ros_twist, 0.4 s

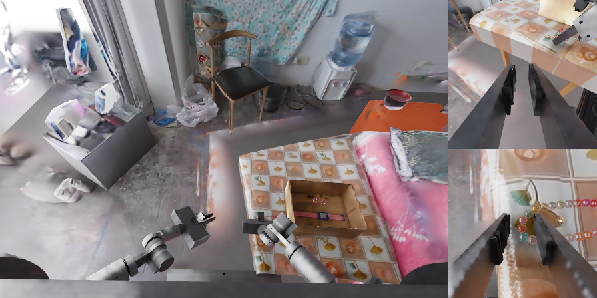R 467 -166 20, 57 -5 -82, -8 -100 0, 26. L 445 60 100, 51 -67 -54, -79 -61 0, 14. Base. Camera 64 0 1046, 64 1 -77, 1 -100 0

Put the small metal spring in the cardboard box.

right_twist: {linear: {x: -0.085, y: -0.031, z: 0.099}, angular: {x: 0.00, y: -0.15, z: 0.00}}
right_gripper: {position: 0.027}
left_twist: {linear: {x: 0.000, y: 0.000, z: 0.000}, angular: {x: 0.00, y: 0.00, z: 0.00}}
left_gripper: {position: 0.014}
cmd_vel: {linear: {x: 0.000, y: 0.000}, angular: {z: 0.005}}
